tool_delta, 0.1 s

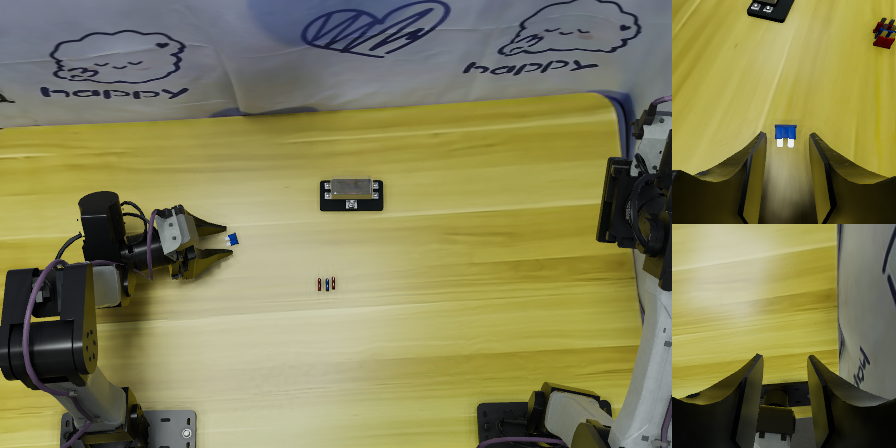R 355 1048 274, 4 87 49, 100 0 -8, 35. L -178 1318 309, 93 22 29, 30 -2 -95, 35. Camera 1338, 0 97 25, 100 0 0

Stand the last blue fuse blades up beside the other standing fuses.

R500500500500500500501 L505497508500506502501
